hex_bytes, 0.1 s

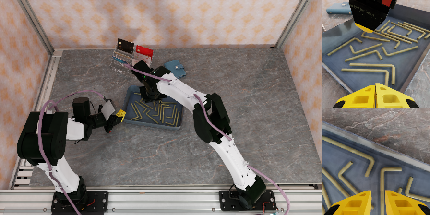R -41 908 573, -7 95 30, 97 0 23, 15. L -164 898 485, 79 39 47, 50 2 -86, 0. Camera 952, 0 87 50, 100 0 0

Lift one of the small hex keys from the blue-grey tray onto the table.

80980D800800800800D5E8008008007FD7F97FEFFF
